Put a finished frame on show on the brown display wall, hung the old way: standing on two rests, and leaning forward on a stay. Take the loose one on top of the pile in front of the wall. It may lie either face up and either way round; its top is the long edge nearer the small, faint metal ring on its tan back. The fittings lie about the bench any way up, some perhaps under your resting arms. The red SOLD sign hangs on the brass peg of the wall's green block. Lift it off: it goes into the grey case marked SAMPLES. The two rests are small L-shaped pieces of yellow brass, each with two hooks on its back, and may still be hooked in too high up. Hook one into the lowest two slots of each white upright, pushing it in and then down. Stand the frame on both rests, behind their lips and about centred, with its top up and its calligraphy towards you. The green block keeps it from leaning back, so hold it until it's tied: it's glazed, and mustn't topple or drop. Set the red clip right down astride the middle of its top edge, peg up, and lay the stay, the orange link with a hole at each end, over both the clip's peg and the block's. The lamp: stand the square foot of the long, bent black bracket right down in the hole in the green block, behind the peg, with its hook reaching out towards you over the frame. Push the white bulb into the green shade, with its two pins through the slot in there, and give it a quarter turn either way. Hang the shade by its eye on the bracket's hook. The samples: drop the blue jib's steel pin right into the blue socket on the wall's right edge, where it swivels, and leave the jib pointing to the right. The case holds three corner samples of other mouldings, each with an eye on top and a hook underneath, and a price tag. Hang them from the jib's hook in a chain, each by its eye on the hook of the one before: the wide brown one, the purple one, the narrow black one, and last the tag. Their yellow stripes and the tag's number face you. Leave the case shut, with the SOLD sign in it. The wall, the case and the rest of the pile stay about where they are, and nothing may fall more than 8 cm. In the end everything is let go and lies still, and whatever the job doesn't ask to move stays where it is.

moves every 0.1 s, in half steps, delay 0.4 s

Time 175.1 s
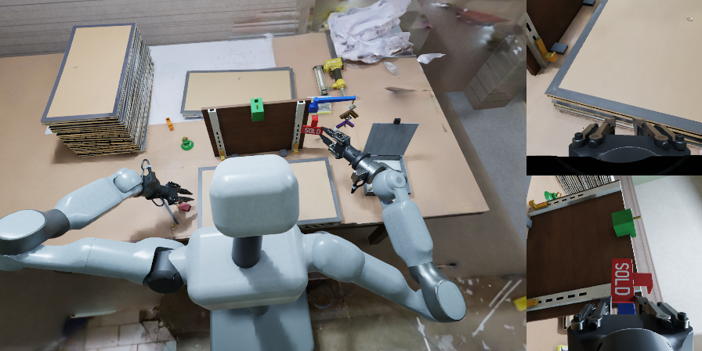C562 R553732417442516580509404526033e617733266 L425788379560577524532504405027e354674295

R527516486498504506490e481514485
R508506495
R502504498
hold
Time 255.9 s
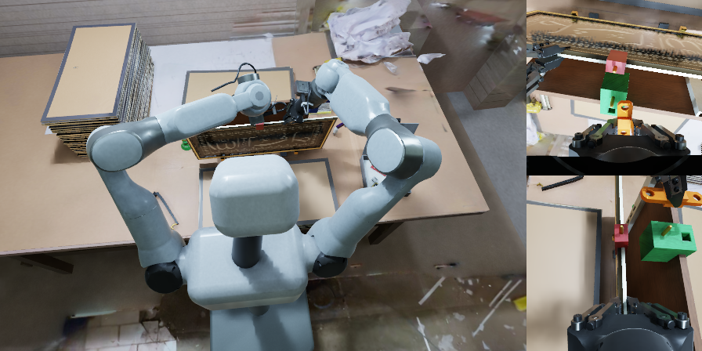C562 R513732422459590514490480597010e573634329 L490708434499580560402510484020e415639339

L511504491502502498490
L510502493
L510502493502504498490
L510500495
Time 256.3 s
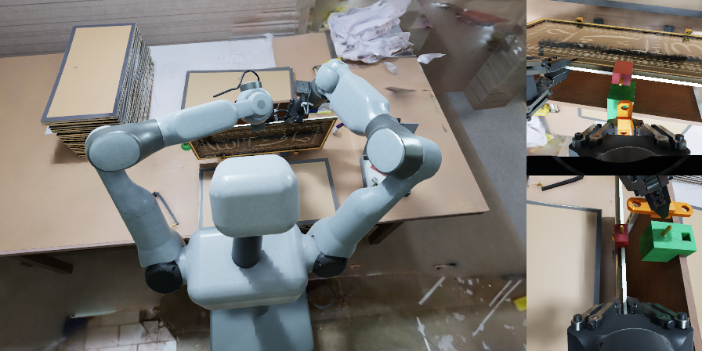C562 R513732422459590514490480597010e573634329 L494710431501579562401511488020e414640340

L508500495
L508498495e493512511
L506498498e491512511
hold
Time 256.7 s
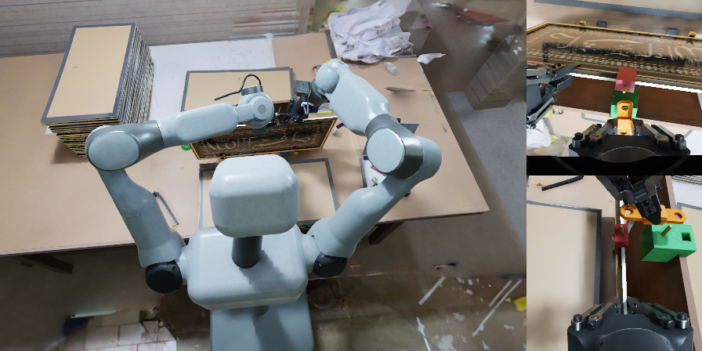C562 R513732422459590514490480597010e573634329 L495711429503578562401512489020e414641341

L500496500
L500494500
L500494502
L500496502
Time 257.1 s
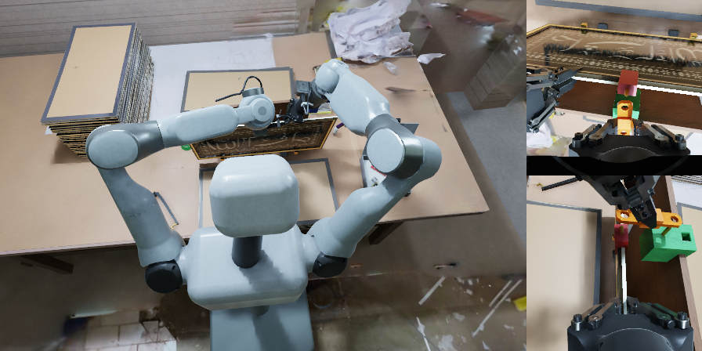C562 R513732422459590514490480597010e573634329 L496712429503578562401512490020e413642342

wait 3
L500502502502500498490
L502506504
L502508502
L502508502
L502506502
L500506500
